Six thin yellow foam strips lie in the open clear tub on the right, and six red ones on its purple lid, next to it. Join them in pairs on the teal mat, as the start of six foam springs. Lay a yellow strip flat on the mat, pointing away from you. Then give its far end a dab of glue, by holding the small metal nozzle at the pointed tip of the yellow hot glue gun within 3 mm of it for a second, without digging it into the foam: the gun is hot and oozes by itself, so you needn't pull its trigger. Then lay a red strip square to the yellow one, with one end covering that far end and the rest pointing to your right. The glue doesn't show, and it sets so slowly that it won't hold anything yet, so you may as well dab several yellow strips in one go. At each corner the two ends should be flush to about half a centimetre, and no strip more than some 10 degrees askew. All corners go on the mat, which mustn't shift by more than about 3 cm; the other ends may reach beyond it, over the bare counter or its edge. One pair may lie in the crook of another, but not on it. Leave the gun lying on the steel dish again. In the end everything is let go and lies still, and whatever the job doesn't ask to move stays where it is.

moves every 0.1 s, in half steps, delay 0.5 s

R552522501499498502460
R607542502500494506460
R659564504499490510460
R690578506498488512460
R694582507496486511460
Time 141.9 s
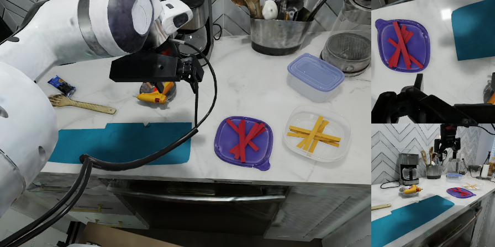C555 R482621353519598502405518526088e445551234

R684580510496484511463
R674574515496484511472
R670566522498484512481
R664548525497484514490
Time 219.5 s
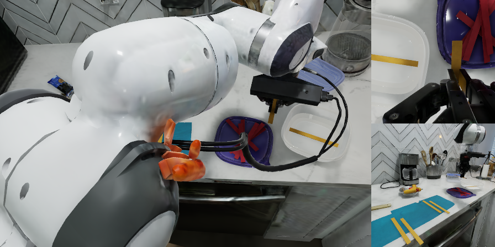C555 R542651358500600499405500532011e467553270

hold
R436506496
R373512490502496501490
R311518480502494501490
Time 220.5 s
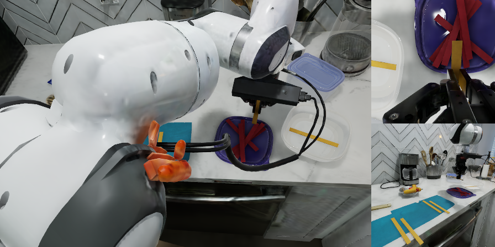C555 R528653360499600499404499528011e463552266

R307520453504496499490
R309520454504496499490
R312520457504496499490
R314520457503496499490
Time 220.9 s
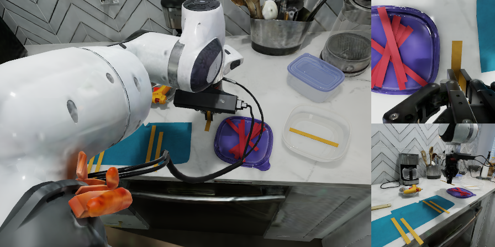C555 R494655357499600498402500522011e452549254

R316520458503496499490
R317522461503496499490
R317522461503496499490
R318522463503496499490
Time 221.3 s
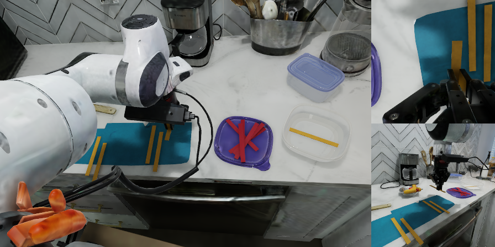C555 R465658353499600499401499517011e446550244

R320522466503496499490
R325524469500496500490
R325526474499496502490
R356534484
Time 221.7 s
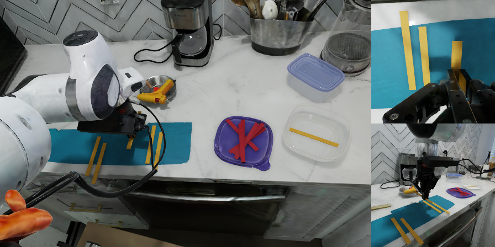C555 R436660350500600499401500512011e443551239

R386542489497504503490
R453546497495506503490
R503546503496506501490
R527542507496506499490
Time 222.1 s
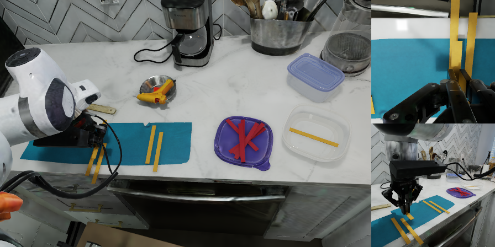C555 R409663345501600501400501507011e441551238

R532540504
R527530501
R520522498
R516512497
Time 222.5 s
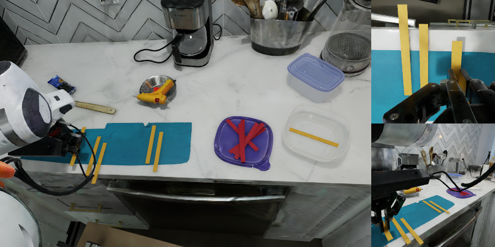C555 R393668343500600501400499505011e440550244

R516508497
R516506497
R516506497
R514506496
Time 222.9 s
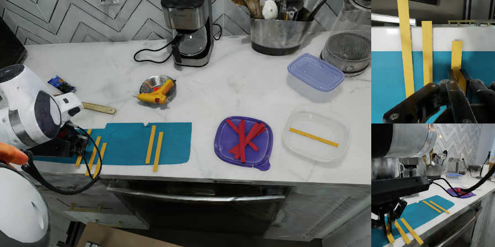C555 R395672344499600499400499507011e440550249

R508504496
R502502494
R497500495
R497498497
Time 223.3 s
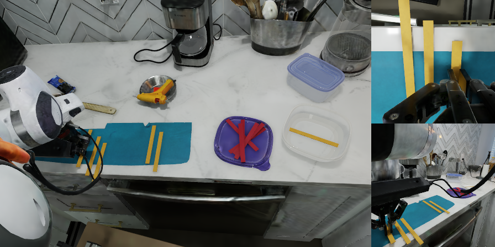C555 R396673344499600499400499507011e440550249

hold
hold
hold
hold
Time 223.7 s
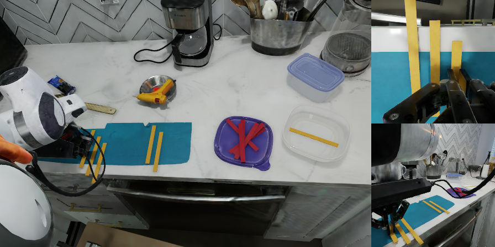C555 R397674344500600500400500508011e441550249

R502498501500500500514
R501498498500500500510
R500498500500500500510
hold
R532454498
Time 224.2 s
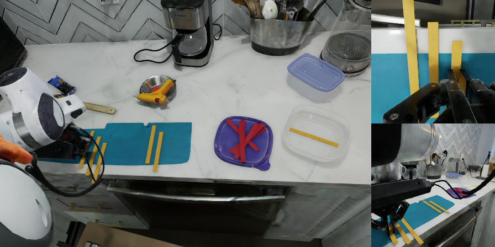C555 R397674343500600500400500508011e441550249

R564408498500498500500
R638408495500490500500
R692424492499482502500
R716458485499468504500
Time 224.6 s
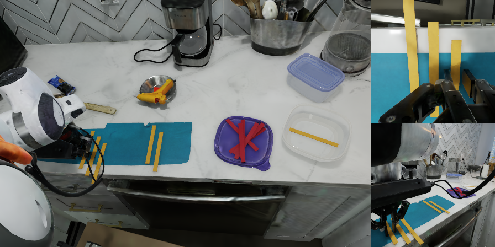C555 R397674343500600500400500508021e441550248

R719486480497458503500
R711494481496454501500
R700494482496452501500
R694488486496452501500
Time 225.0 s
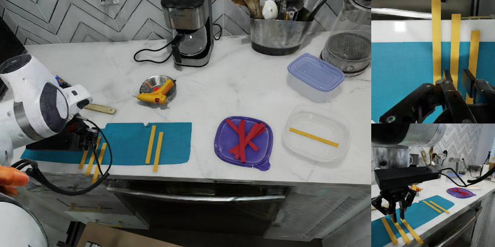C555 R409665345502600501400502507021e442551241

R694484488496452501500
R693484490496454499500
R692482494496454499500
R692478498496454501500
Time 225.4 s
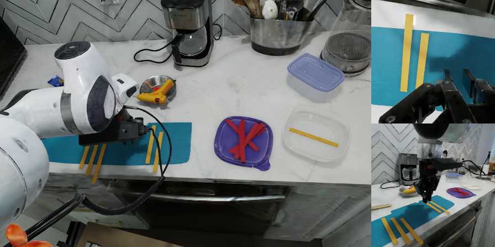C555 R438661345500600502400500493021e446552232

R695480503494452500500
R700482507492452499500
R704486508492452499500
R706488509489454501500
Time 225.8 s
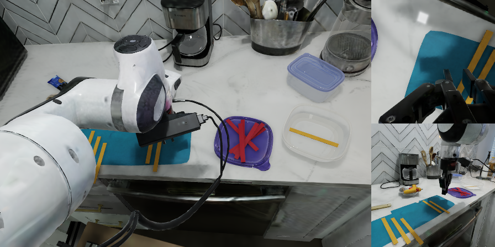C555 R471659343500600503405501469021e449552231

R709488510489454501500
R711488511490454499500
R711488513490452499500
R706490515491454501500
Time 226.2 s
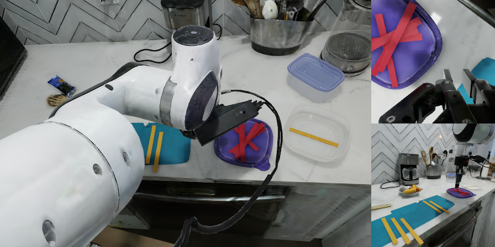C555 R499655342501600504414503449021e453551235

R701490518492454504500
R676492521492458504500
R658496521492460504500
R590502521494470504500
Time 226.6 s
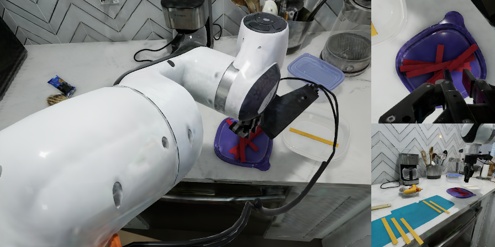C555 R528653341501600504427503432021e460550247

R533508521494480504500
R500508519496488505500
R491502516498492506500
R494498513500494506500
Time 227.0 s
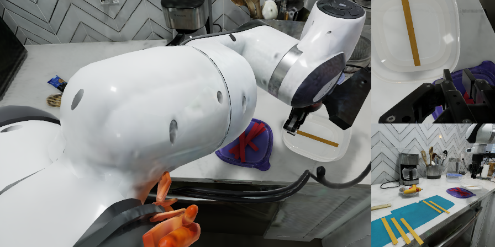C555 R555650340502600502442503418021e467551262

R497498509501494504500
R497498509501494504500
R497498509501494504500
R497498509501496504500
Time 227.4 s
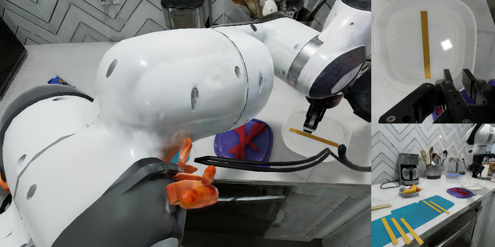C555 R562651342502600500449501414021e470553269

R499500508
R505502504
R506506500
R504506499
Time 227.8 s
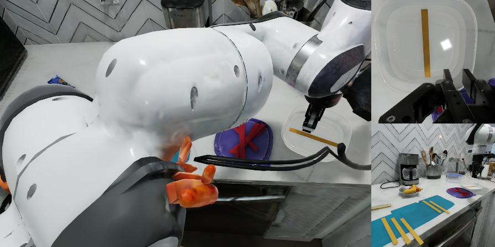C555 R562651342502600500450501413021e470553270

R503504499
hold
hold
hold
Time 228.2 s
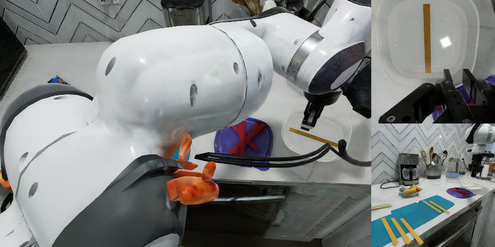C555 R561650343500600501452501412021e470553270

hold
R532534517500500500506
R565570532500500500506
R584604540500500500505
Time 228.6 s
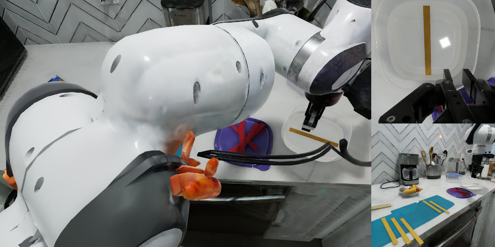C555 R562651343500600500452500412021e471554272

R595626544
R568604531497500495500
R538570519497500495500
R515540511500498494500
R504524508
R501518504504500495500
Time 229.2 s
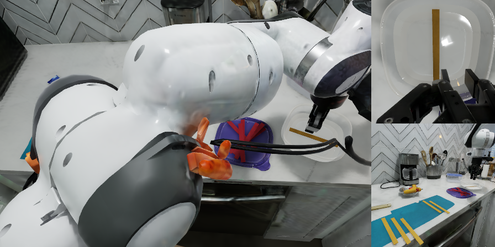C555 R567658346498600502451500413028e475557278

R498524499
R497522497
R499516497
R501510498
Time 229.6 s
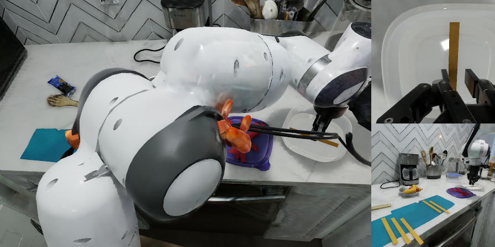C555 R573671348498600499451498413028e480563287

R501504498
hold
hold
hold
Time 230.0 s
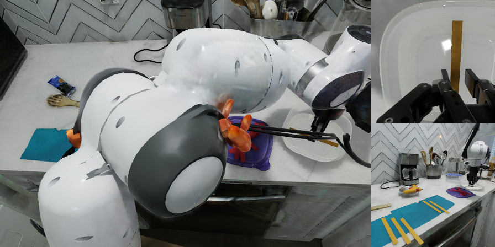C555 R572674349498600499451498413028e480564288

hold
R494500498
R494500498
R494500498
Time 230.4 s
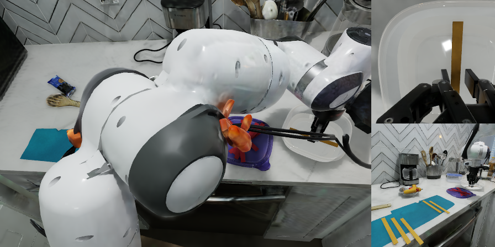C555 R573674349499600499451499413028e480564288

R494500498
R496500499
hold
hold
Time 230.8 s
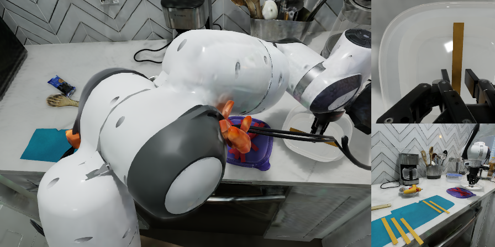C555 R573674349501600500451501413028e480563288

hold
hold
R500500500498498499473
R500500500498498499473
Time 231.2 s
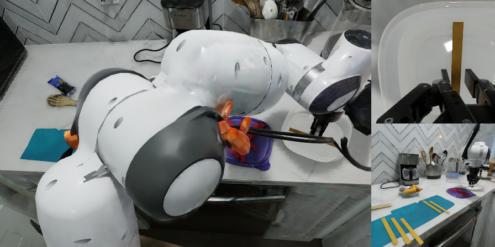C555 R573674348500600501451501413028e480563287

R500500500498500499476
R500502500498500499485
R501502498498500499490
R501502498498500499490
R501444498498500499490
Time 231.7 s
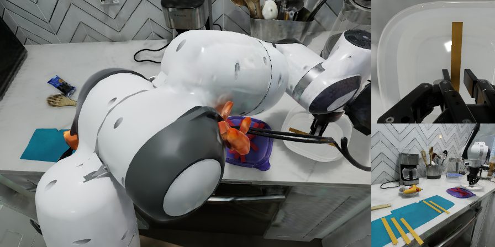C555 R572674348500600501451501413020e480563287

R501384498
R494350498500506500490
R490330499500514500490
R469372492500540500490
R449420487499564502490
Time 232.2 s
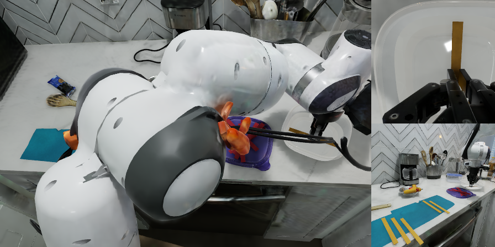C555 R572674348500600501451501413011e480563287

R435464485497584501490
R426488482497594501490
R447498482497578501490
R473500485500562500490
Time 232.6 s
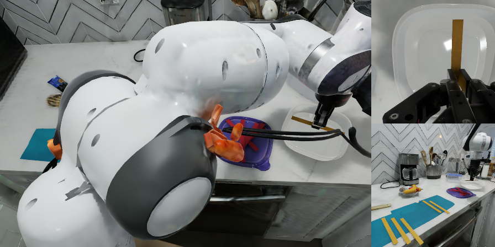C555 R571657349500600501450501413011e477559281

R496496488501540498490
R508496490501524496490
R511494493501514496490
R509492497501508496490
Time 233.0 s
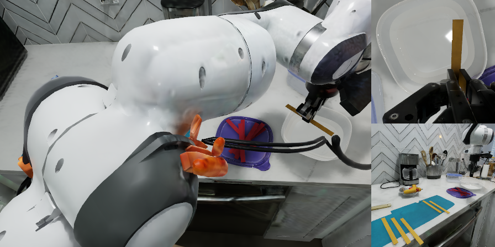C555 R562651349499600500422499438011e473556275

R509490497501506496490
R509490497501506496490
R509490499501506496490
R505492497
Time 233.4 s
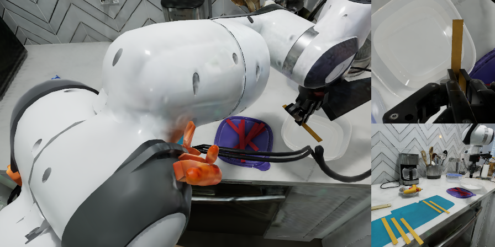C555 R559652347498600499412498453011e471555273

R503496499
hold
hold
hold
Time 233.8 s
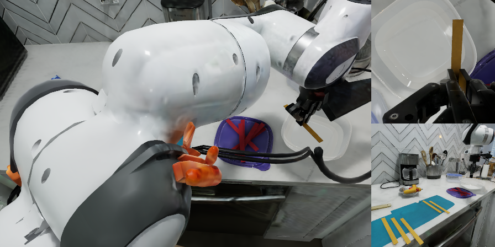C555 R560651347499600500411499455011e471554273

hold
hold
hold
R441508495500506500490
